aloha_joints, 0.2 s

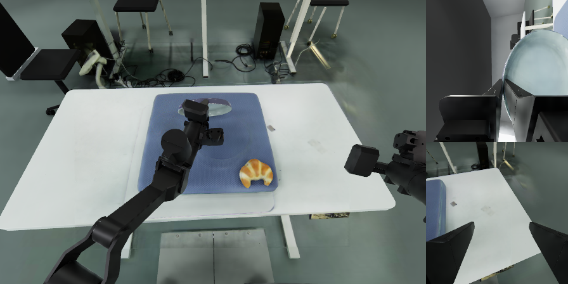R joints -29 72 85 -52 -10 -8, 317 -393 213, 76 -23 -61, -29 -96 0, 80. L joints -26 105 70 46 -6 96, 509 19 209, 92 -33 20, 21 1 -98, 2. Camera 87 12 617, 57 -2 -82, -3 -100 1
[-0.461, 1.835, 1.226, 0.809, -0.110, 1.672, 0.02, -0.504, 1.254, 1.485, -0.907, -0.171, -0.134, 0.93]

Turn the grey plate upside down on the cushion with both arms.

[-0.475, 1.783, 1.222, 0.699, -0.127, 1.645, 0.49, -0.504, 1.254, 1.485, -0.907, -0.171, -0.134, 0.93]
